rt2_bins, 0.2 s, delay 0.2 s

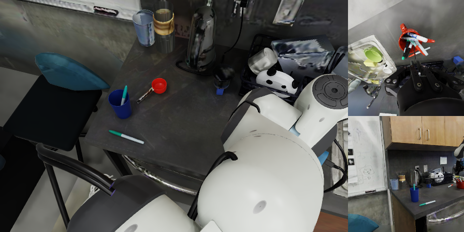R 453 -248 161, 33 -15 -93, 32 95 -4, 18. Camera 14 -17 836, 47 17 -86, 31 -95 -2

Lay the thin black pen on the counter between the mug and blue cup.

0 131 130 127 126 126 130 204
